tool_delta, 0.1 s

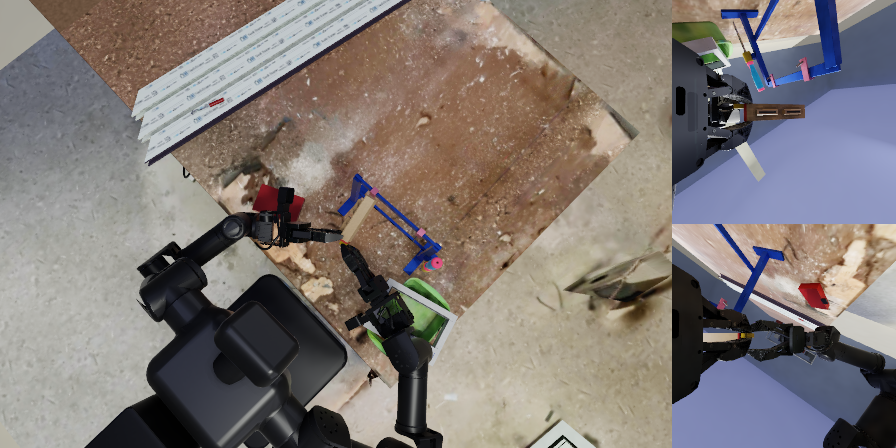R 29 1219 166, -55 2 84, -40 -89 -23, 9. L 23 1203 189, 91 -38 -17, -41 -88 -24, 35. Camera 1492, 0 98 18, 100 0 0

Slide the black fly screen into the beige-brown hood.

R497499499500499500491 L500500500500500500517
